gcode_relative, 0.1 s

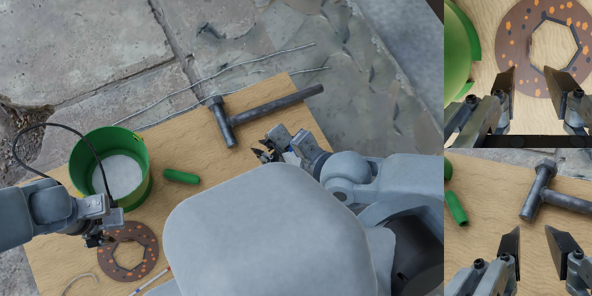R 363 -211 287, 66 24 -71, 35 -94 0, 26. L 331 174 229, -6 -23 -97, -97 26 0, 28. Camera -29 67 1481, 33 -16 -93, -43 -90 0

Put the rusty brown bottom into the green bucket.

T1 G91 G1 X0.0 Y0.0 Z0.0 A0.0 B0.0 C0.0 S25.0
T2 G91 G1 X-0.1 Y-1.3 Z-0.7 A-0.1 B-0.3 C-1.5 S26.0
